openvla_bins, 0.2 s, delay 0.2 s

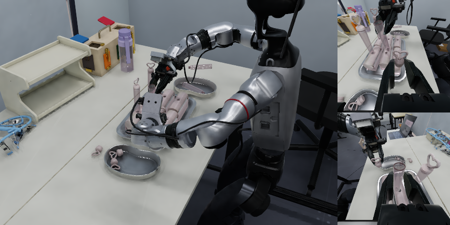R -48 -68 1080, -45 78 -44, -85 -23 47, 20. L -26 9 1019, 23 -27 93, 97 14 -20, 20. Camera 735, 0 -81 -58

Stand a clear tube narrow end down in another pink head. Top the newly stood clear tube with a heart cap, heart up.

128 128 128 128 128 128 26 128 128 128 128 128 128 29
